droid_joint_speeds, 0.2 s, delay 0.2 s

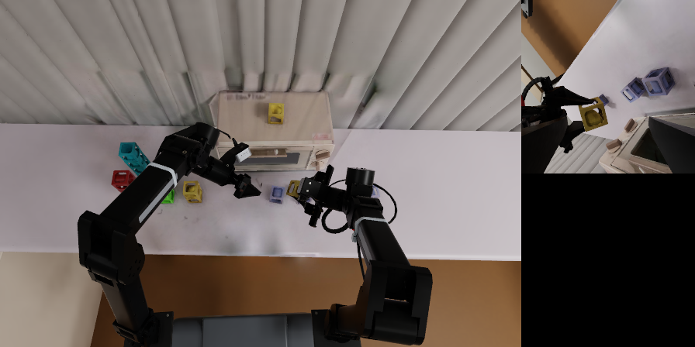R joints -9 91 48 -16 -51 -71, 354 -164 174, 43 71 -56, -90 35 -25, 44. L joints -24 114 93 -56 46 15, 347 -22 217, -14 -74 -66, 60 47 -65, 84. Camera 56 -47 960, 41 -1 -91, -1 -100 0

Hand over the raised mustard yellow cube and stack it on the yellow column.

[0.15, -0.06, -0.04, 0.13, -0.01, 0.07, 0.70, -0.03, -0.10, -0.30, 0.52, 0.14, -0.50, 0.00]
